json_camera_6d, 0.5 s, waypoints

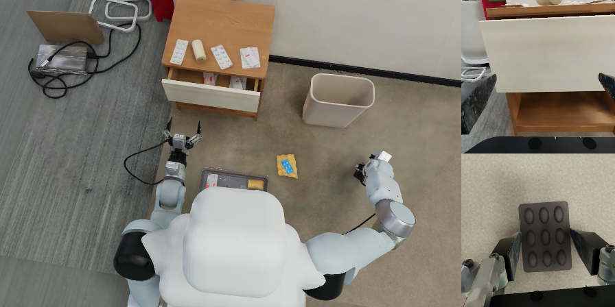R 626 87 1593, 17 6 98, 81 56 -17, 53. L -168 -131 1263, 12 -92 38, 99 13 0, 101. Camera 1549, 1 -30 -95
{"right": {"position": [0.626, 0.087, 1.593], "rotation": [0.563, -0.825, -0.042, 0.809, 0.561, -0.174], "gripper": 0.053}, "left": {"position": [-0.168, -0.131, 1.263], "rotation": [0.046, -0.380, -0.924, 0.992, 0.129, -0.003], "gripper": 0.101}}

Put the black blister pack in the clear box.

{"right": {"position": [0.593, 0.077, 1.536], "rotation": [0.556, -0.830, -0.033, 0.815, 0.553, -0.174], "gripper": 0.038}, "left": {"position": [-0.168, -0.131, 1.263], "rotation": [0.046, -0.380, -0.924, 0.992, 0.129, -0.003], "gripper": 0.101}}
